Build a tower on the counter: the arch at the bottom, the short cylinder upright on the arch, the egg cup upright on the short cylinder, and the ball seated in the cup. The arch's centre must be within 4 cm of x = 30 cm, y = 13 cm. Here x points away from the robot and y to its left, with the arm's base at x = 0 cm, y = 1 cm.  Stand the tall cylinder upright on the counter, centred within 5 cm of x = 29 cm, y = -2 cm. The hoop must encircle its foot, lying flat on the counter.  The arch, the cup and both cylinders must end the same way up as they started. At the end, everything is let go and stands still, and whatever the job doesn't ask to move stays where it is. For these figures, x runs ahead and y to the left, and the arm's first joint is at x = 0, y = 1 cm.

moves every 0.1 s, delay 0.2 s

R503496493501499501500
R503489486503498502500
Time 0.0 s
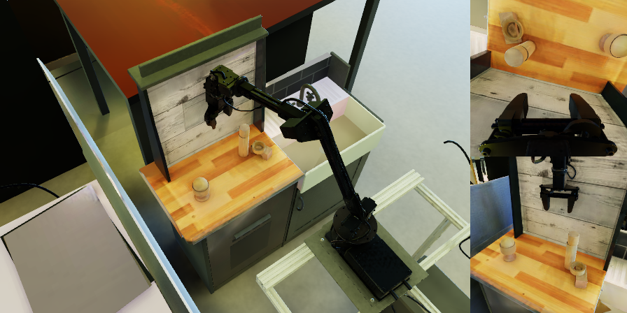C553 R490704437497600506435502424056

R507490477504498505500
R510492472505498508500
R515498468504498507500
R515500469505498507500
R510499475504498506500
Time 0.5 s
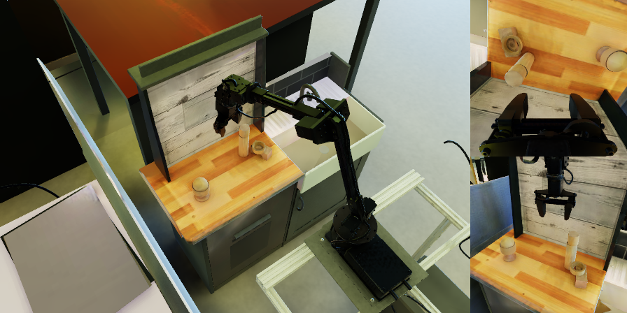C553 R497706429493599509435502424056

R514502487504497505500
R522507498505497506500
R523508501504498505500
R521507514504500505500
R518509524504500506500
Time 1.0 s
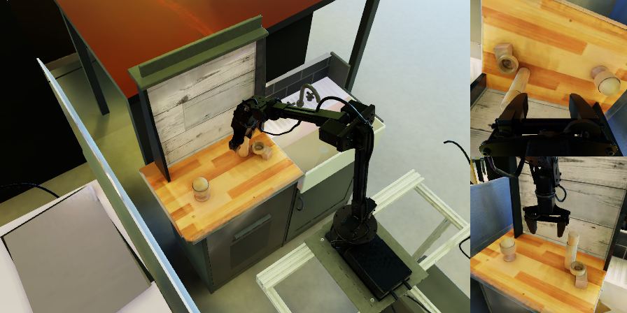C553 R506710421484598514439501421056

R517510524503501505500
R517517525503501504500
R514522523503500504500
R513523519501501503500
R508514510
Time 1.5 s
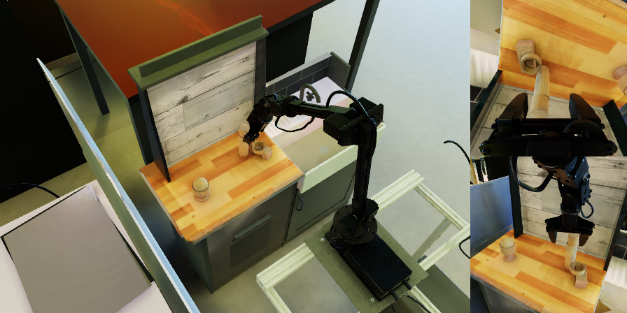C553 R514715431473594521442501419056

R504513506500501501500
R500514504502499502500
R500517502501499502500
R500514500
R499510501501500501500
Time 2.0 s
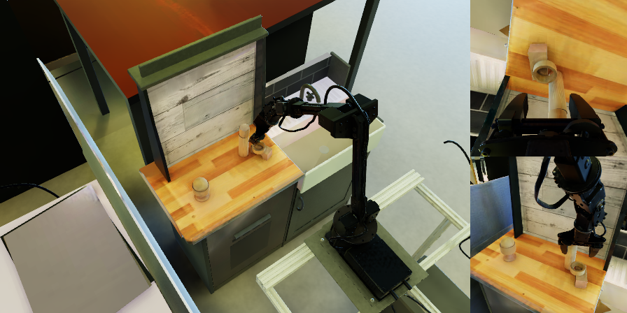C553 R517722436470593523441501419056

R499509501
R498509501500499501500
R498509501
R498508501501499501500
R498505501
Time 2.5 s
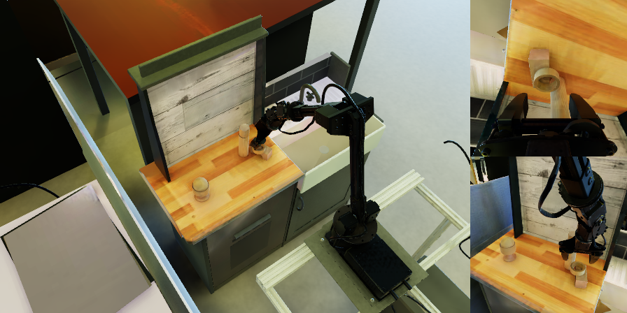C553 R518727437468592523442500419056

R498503500
R497501500
R497501500
R497501500
R497501500
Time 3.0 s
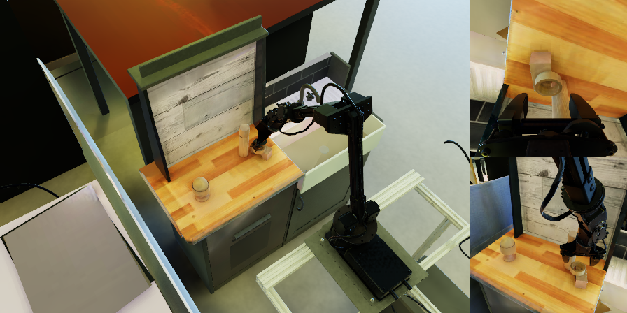C553 R518728437467591524442500419056

R498500500
R497500500
R498500499
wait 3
R495503501
R492506502501499501500
R494510500
R497510500
R498507499
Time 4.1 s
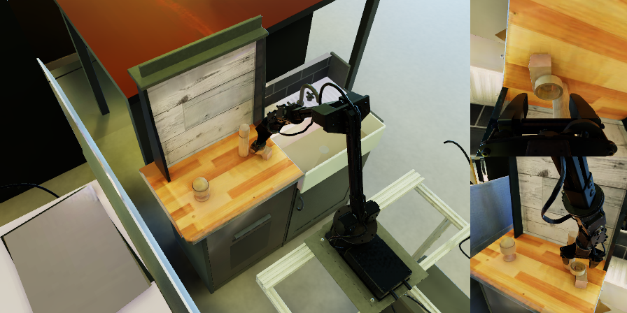C553 R518731437467591524441500419056

R499506499
R498506498
R499507496
R500508496499500499500
R500506497
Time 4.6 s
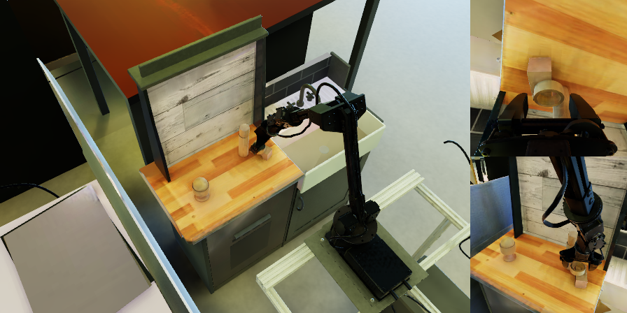C553 R517734438467591525441500419056

R500504497
R499502497
R499501498
R499501498
R499500498
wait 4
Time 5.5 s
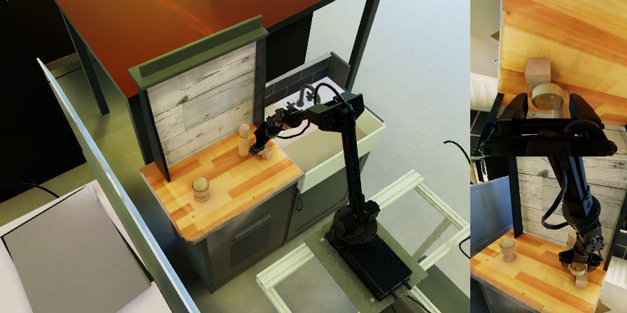C553 R517735438467591525441501419056

hold
R500500500500499500473
R500500500500499500473
R501501500499500500485
R500500500499500500491
R500500500500500500491
R501500501500500500491
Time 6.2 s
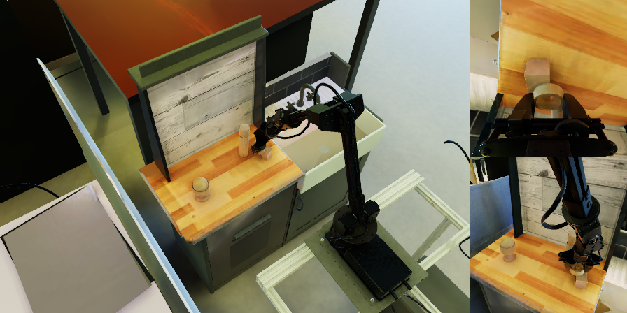C553 R517735437467591525441501419039

R502487502
R503475502
R513478491500498501490
R521481483503495502490
R518489486501498501490
R520496489502499501490
R524501484503496501490
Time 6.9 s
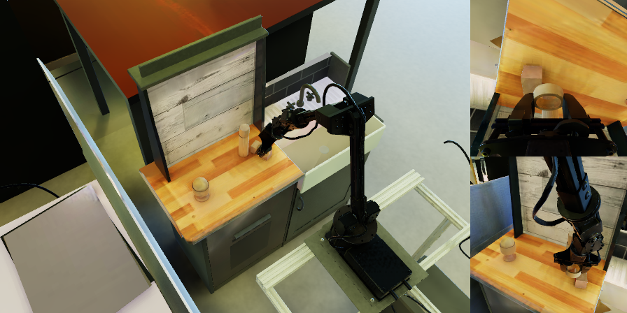C553 R521731431466592520447499415039

R528504481501497500490
R522509489501499500490
R515513494501500500490
R512515495499500500490
R510514495499500499490
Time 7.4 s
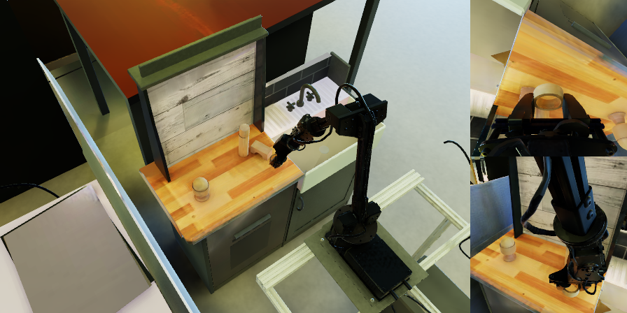C553 R530733424463591519455501411039

R509512496499500499490
R507510496
R506509497
R506508497499501499490
R505504498
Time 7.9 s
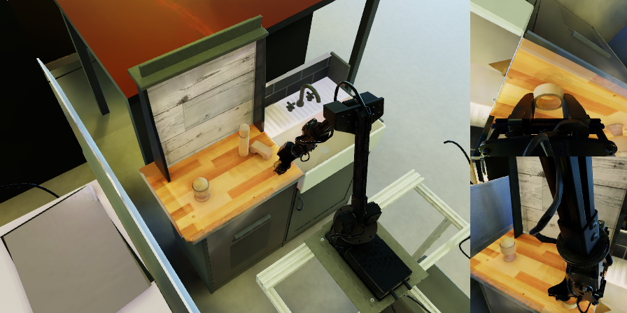C553 R532738421462591518457501410039

R503504501
R501505504501501500490
R502506505
R502503503
R503501502
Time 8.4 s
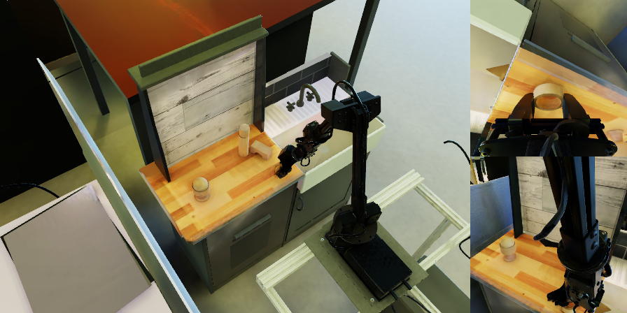C553 R533741420463591517458500409039

R502500503
R501500503
R502499503
R502499503
R501499503
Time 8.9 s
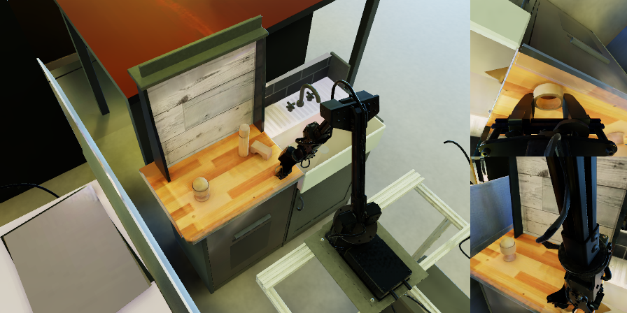C553 R533742420463591517457500410039

R500499502
hold
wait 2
R500500500501500501514
R500500500500500500512
R500500499500500500508
